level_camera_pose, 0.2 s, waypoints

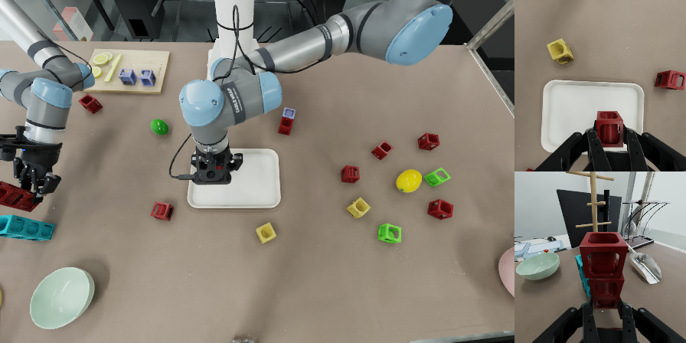R -612 613 188, -38 57 -72, -88 0 47, 45. L -82 603 269, 1 100 0, -100 1 -4, 45. Camera 700, 4 91 41, 100 -5 0
R347653297462557428412500547045 L479651317501600500400501496045

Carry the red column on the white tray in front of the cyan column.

R348659296462557427411500546005 L479654317501600500400501496005
